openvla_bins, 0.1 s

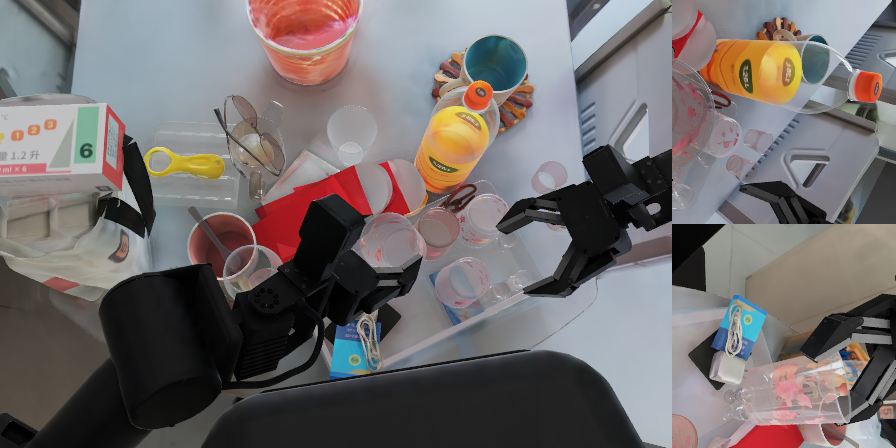R 217 43 705, -75 46 47, -23 -86 46, 78. L 64 24 689, 65 -36 66, 71 61 -36, 68. Camera 898, 0 -23 -97

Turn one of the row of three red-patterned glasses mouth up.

130 129 130 132 132 125 190 130 127 131 128 122 133 130
